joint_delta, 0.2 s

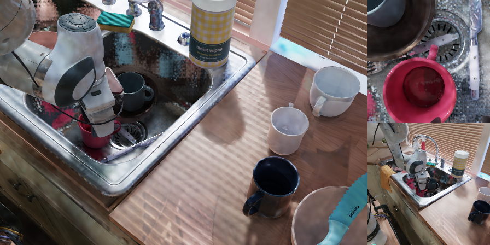R joints 0 10 19 -147 4 157 81, 418 165 -65, -4 11 -99, -37 -93 -9, 45. Camera 75 -394 716, 50 38 -78, 61 -79 0

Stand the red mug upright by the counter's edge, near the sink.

R490522514501531528471501
